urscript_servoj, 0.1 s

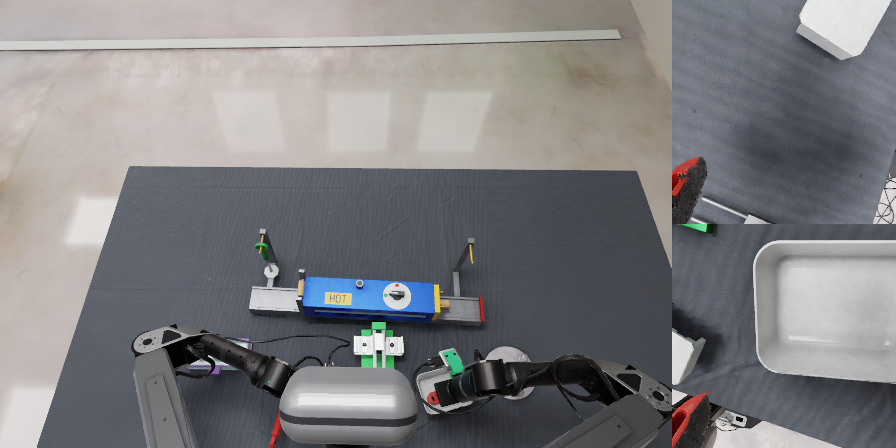R joints 22 115 -22 -24 -83 79, 209 -244 128, 4 15 -99, 25 -96 -14, 90. L joints -17 148 -31 28 81 -38, 202 64 110, -7 -34 -94, -97 -20 15, 90. Camera 62 -3 1261, 48 2 -88, -1 -100 -2
servoj([0.3853, 1.9987, -0.3799, -0.4113, -1.4437, 1.3711]) # right
rq_move(0) # right
servoj([-0.2947, 2.5794, -0.5455, 0.4953, 1.4176, -0.6713]) # left
rq_move(0) # left

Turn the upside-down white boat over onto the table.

servoj([-0.2397, 2.7179, -0.6154, 0.5518, 1.3827, -0.4805]) # left
